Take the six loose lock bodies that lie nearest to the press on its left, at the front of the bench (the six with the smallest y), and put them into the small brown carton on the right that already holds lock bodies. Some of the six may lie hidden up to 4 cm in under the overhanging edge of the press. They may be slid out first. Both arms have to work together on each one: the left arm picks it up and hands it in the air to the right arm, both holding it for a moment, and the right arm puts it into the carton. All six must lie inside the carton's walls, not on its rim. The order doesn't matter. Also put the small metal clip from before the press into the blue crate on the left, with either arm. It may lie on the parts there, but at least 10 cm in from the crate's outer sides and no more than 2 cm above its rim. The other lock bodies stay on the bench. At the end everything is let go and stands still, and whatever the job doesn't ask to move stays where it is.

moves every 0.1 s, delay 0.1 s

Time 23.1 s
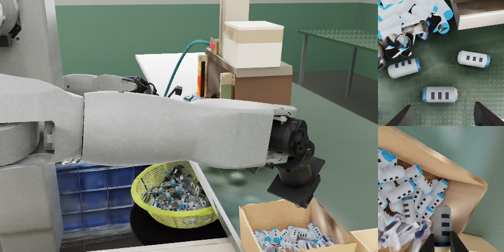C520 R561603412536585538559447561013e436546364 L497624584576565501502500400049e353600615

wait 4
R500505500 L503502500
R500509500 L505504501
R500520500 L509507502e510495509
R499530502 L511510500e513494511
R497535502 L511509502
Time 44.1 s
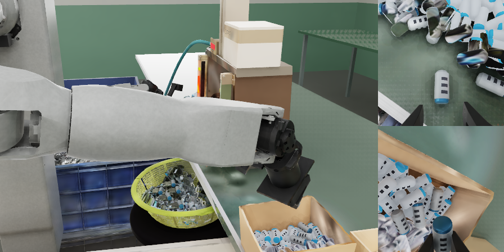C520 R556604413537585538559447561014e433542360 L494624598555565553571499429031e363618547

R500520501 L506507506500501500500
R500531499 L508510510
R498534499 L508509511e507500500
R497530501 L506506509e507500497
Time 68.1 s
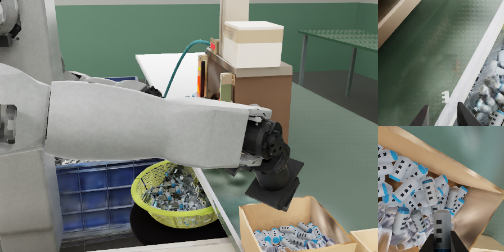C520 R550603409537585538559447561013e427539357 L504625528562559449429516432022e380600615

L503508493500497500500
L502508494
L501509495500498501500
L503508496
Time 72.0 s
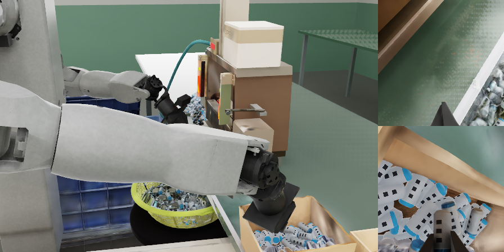C520 R550617411537584539559446560014e428544359 L503621543561566455433512427000e378596621

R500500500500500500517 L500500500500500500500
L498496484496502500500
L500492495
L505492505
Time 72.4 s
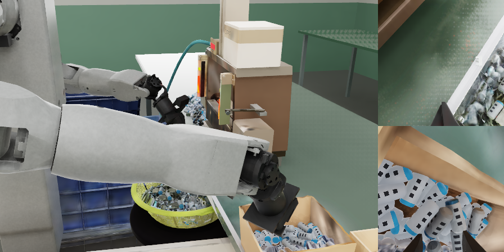C520 R550617411537584539559446560032e428545359 L501622545558568454432508427000e376594624

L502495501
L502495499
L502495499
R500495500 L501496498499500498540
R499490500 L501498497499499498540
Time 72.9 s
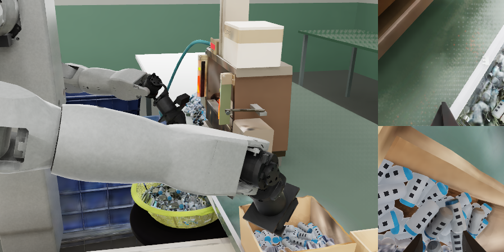C520 R550617411537584539559446560032e428544359 L502622546559567455433509426004e375594624

R498475498 L502500491496498494531
R498461500 L502503486493496492511
R497458496 L499507479491495492500
R496461495 L498508476490495491500e484515480
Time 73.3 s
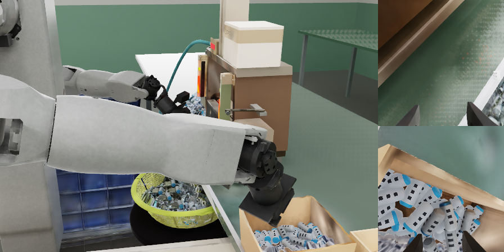C520 R547612412534585540560447560032e427542358 L505619547566560456437513423038e373596622

R486472498 L500506478491496492500e487513482
R478479500 L501506482492496494500
R477483501 L501504486495497496500
R478486499 L501503487497499498500
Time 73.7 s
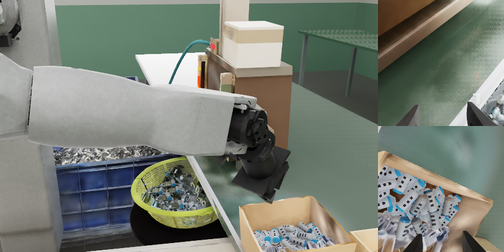C520 R544598412537584540559446560032e423533354 L504622538575547454443510418038e368601615

R484491498 L501501491
R490494498 L502501496
R495498499 L501500498
R498500499 L501500498
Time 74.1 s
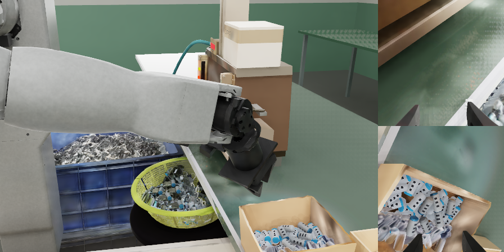C520 R538594412537584539559446560032e419526351 L504623535576545454445509417038e367603612

L501499498
L500499498
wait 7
L502500498
L503502495
L506506489
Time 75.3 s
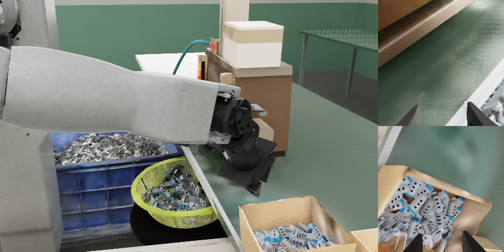C520 R537594412537584539559446560032e418526351 L505624534576545454445509417038e367604611

L509508486
L510509486500501501500
L509507488
L507506494
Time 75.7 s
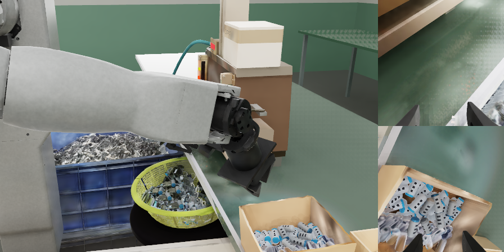C520 R537594412537584539559446560032e418526351 L507627529576545453444509417038e370605607

L504507497
L502507499
L501506500
L501502501
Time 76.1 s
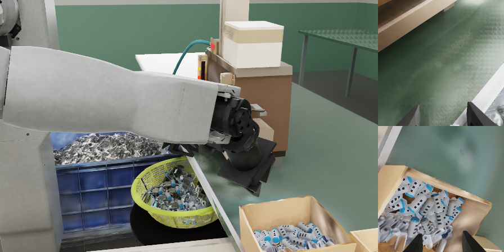C520 R537594412537584539559446560032e418526351 L509629528576545453444509418038e372606605

L500504501
L500504501
L500505501
L500505501
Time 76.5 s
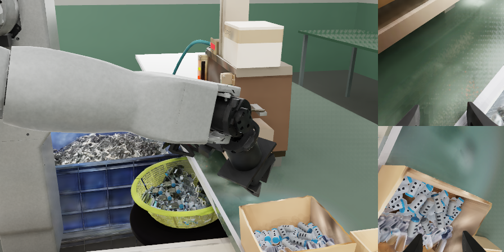C520 R537594412537584539559446560032e418526351 L509629528576545453444509418038e372606605

L501506502
L504505504
L506506506
L507506508
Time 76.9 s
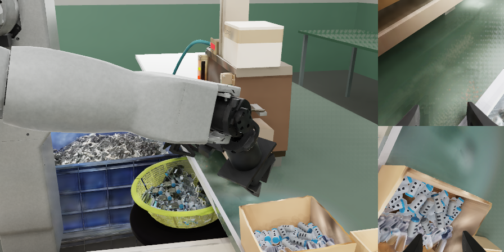C520 R537594412537584539559446560032e418526351 L510629528576543452444509418038e372606605

L508506510
L505506509
L505506509
L505506509
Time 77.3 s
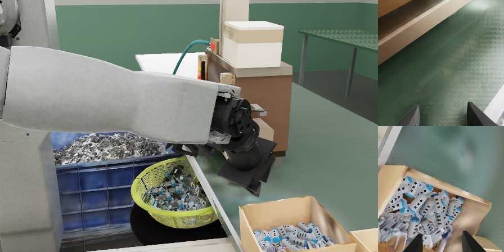C520 R537594412537584539559446560032e418526351 L512629528576543451443508418038e374606606

L505507509
L506507510
L507506510
L505507510
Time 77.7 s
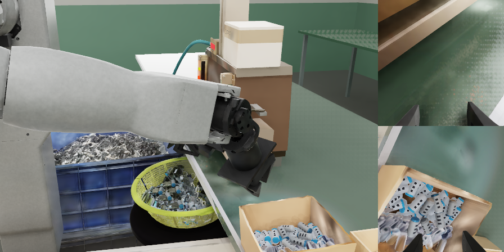C520 R537594412537584539559446560032e418526351 L513629529576543451442508419038e375606606

L504507509
L502507507
L501507506
L501507506
L501508506
L500500500500500500500
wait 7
L500497500
L500494501
L500487500
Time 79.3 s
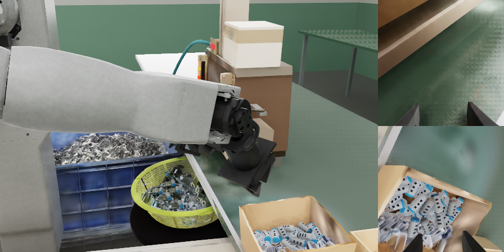C520 R537594412537584539559446560032e418526351 L514630530576543451443508419038e376606606

L499480499
L493480501503500500484
L487480501506500500484
L479487502509500502491
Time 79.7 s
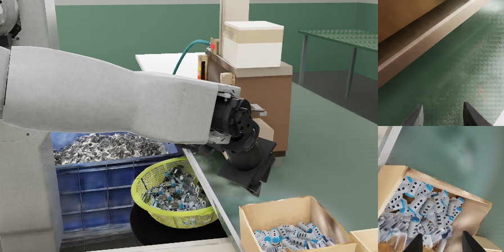C520 R537594412537584539559446560032e418526351 L514627532576546454444510418032e376605607

L475493504511499503500
L478496502508500502500
L481500497505501502500
L491503496
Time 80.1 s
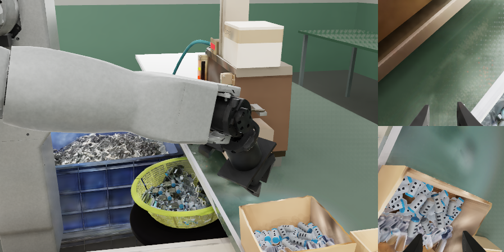C520 R537594412537584539559446560032e418526351 L506623535575555464446520419022e373603611

L499503495
L502501494
L502500494
L501498494
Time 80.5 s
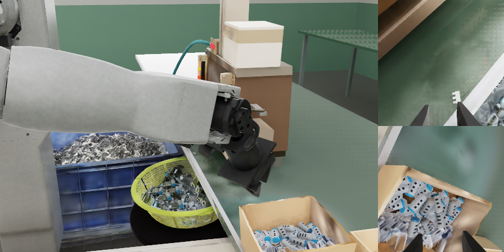C520 R537594412537584539559446560032e418526351 L505626535574558465445522419022e373603612

L500496494
L500495495e503497504
L500495495e503497504
L500494496
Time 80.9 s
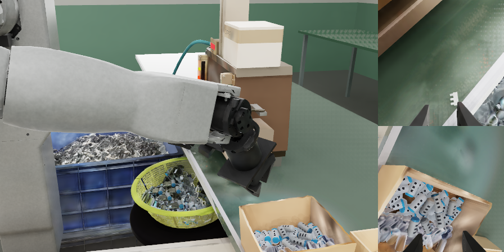C520 R537594412537584539559446560032e418526351 L505627534574558465445522419022e373603611

L499497499
hold
hold
hold
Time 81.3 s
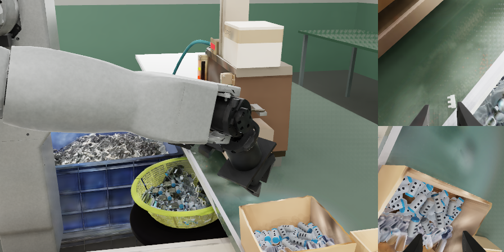C520 R537594412537584539559446560032e418526351 L505626534574557465445522419022e373603612

hold
L501500498500498500500
L502502497500496500500
L502506494500494500500
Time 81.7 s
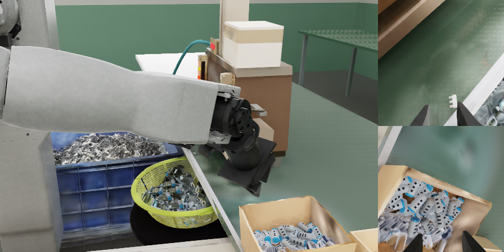C520 R537594412537584539559446560032e418526351 L505626534575557465446522419022e373603612

L502507491499494500500
L500509491499494501500
L500511493500495502500
L500509493500497501500e503503493
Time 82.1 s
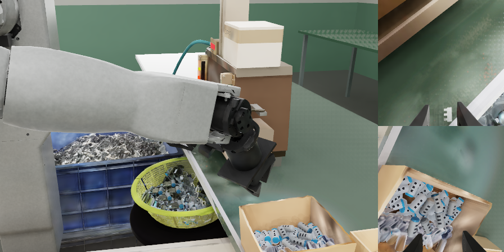C520 R537594412537584539559446560032e418526351 L507627531578555471453521414022e373606606

L501507496e504500500
L500506497
L502505501
L501506502
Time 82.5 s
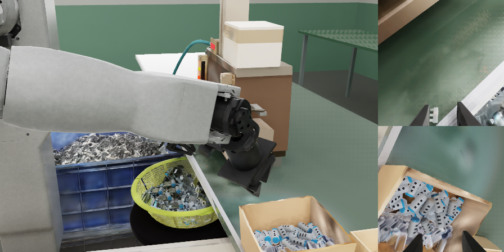C520 R537594412537584539559446560032e418526351 L506629529578556473455521413022e373607604

L501506502
L500506502
L500505502
L500505501
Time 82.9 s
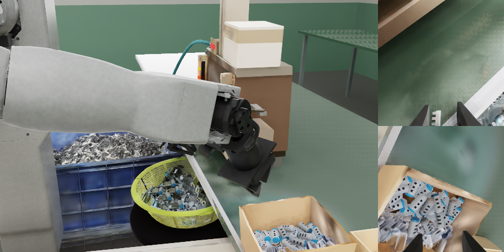C520 R537594412537584539559446560032e418526351 L507629529579555473455521413022e373607604

L500507501501500501477
L500507502501500501477
L499507501500500502490
L497506498
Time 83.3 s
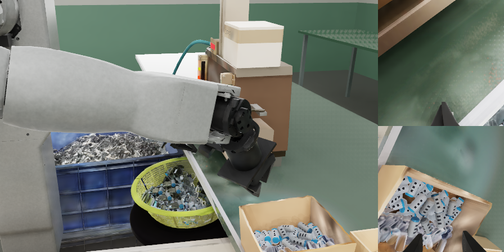C520 R537594412537584539559446560032e418526351 L508629531580554474456523413000e374607604

L497504498
L497504498
L497504498
L497504498
L497505498
L497506498
L500500500500500500500
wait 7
L502499502
L504496504
L506490506
L508483508
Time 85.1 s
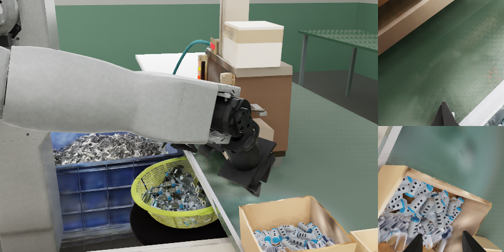C520 R537594412537584539559446560032e418526351 L509629531579555473455521413000e374607604

L507479508
L504478506
L497479506499501498526e501492515
L490482506498502498526e496490520
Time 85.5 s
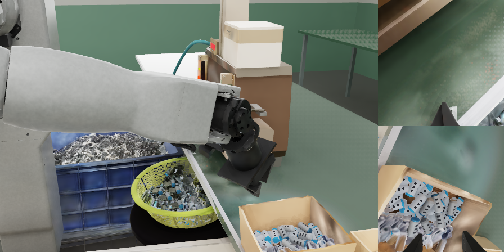C520 R537594412537584539559446560032e418526351 L508628532577558473454520413000e375606605

L487487511499501498520
L486492510500501499505
L490496504
L498497502
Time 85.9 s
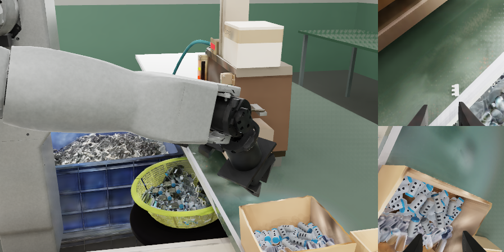C520 R537594412537584539559446560032e418526351 L502625535575559470452518414024e371603612

L505496500
L508495499499499497500e508496505
L508494499499499497500e509495507
L508493502500500497500
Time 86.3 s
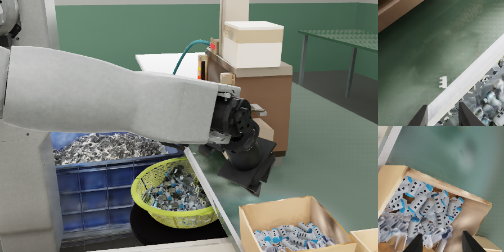C520 R537594412537584539559446560032e418526351 L499628532574559468450515415025e370602613

L510489507501499496500
L509489507501499496500
L507490503501499496500
L507491503501499497500
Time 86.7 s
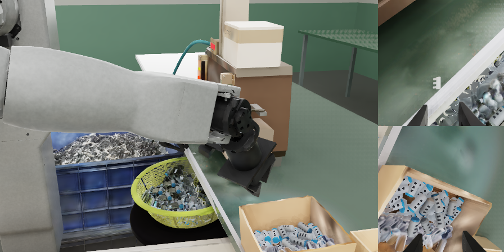C520 R537594412537584539559446560032e418526351 L500628532574559467450515415025e372602614

L507490503501499497500
L505492501
L503496501
L501498501
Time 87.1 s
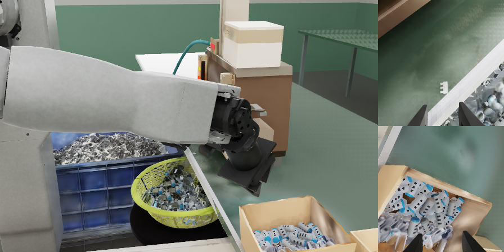C520 R537594412537584539559446560032e418526351 L501627533575558468451517415025e372602614

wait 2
L503500499
L505502497500499500500
L508503494
L508506492499498500500
L507504493
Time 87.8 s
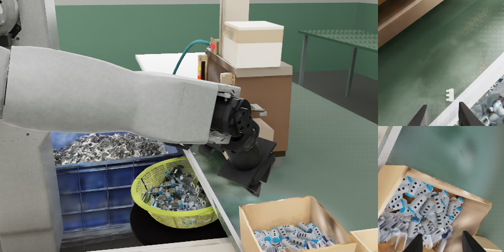C520 R537594412537584539559446560032e418526351 L503626534576558470452518414025e373602613

L505505492e509501497
L504505495e508498502
L506504498
L506504497500499500500
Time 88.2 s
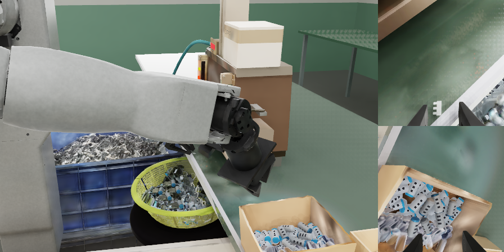C520 R537594412537584539559446560032e418526351 L505629530576557470453517414025e376603611

L505505497
L503505496
L501506498
L500506499e504497504
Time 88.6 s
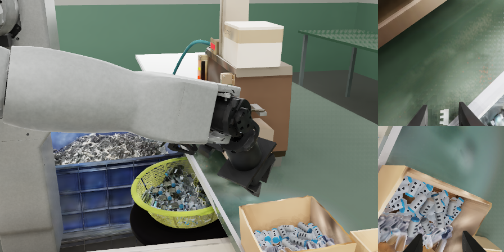C520 R537594412537584539559446560032e418526351 L508629530577557471454517413025e378603610

L499507499e503497504
L499508500
L499508502
L499507502
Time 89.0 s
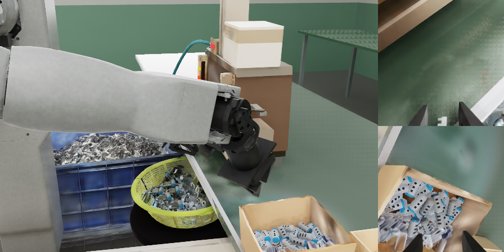C520 R537594412537584539559446560032e418526351 L509629529578555471455518413025e379603610

L498507502
L498506501
L498507501
L498508501
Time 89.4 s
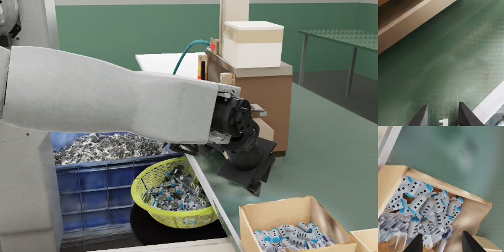C520 R537594412537584539559446560032e418526351 L509629529578555471455518413025e379603610

L498508501
L500500500500500500500
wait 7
L498501501
L497502502
L495502503
L492502504
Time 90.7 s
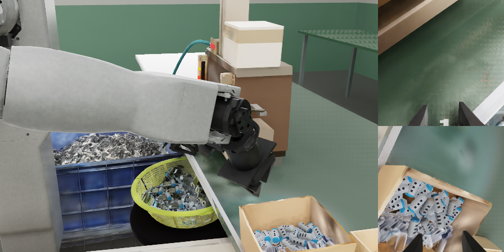C520 R537594412537584539559446560032e418526351 L509629529579554470455518413025e379603610

L493504503
L494505502
L496505502
L496505502
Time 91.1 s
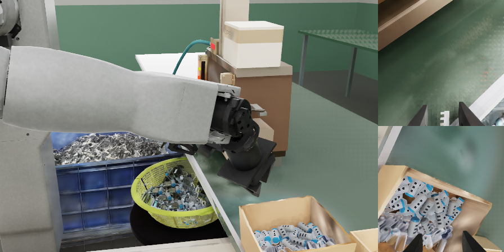C520 R537594412537584539559446560032e418526351 L508629530579554470455518413025e377603611

L496506502
L496506502
L496507502e500497504
L500500500500500500500
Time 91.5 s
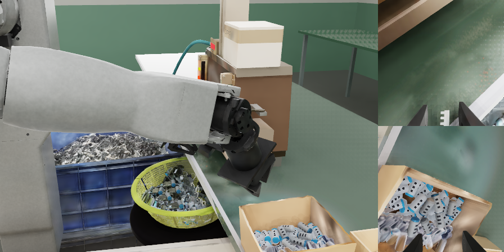C520 R537594412537584539559446560032e418526351 L508629530579553470455518412025e377602611

hold
hold
hold
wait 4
L500501500500500500491
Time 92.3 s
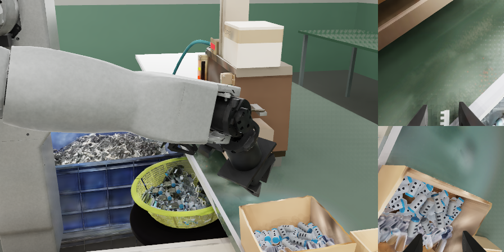C520 R537594412537584539559446560032e418526351 L508629530579553470455518412025e378602612

L500501501500500500491
L500501501500499499495
L501501503
L501501502
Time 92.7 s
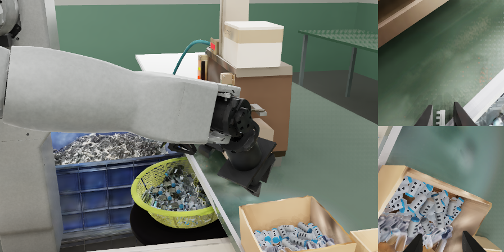C520 R537594412537584539559446560032e418526351 L507630529579553469454517413016e378602612

hold
L500503501500500500495
L500503501500500500495
L500503501
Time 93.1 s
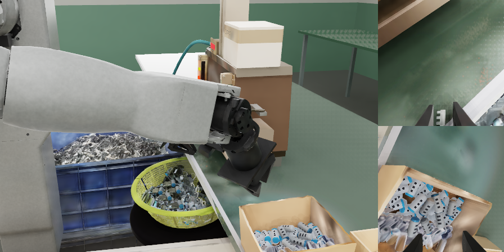C520 R537594412537584539559446560032e418526351 L507630530579553469455517413016e377602612

L501502502
L501502502
L501502502
L501503502
L501504502
L501504502
L500503502
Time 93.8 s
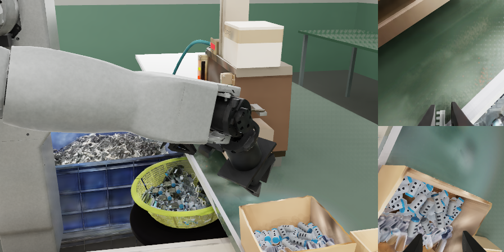C520 R537594412537584539559446560032e418526351 L507630529579552469455517413013e377602612

L500503502
L500503502
L500504502
L500503502
L500503502
L500503502
L500504502501500501495
L500504502501500501495
L500504501
L499504500
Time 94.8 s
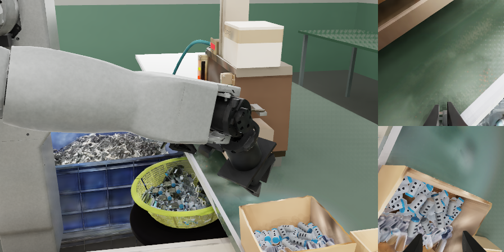C520 R537594412537584539559446560032e418526351 L508630530580552470455518412006e377602612

L499504500
L499504500
L499505500
L499504500
L499504500
L499504500
L499504500
L499504500
L499503500
L499503500
L499503500
L499503500
L499503500
L500500500500500500500
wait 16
L500500500500500500495
L500500499500500500495
L499501499500500500495
L500500499500500500495
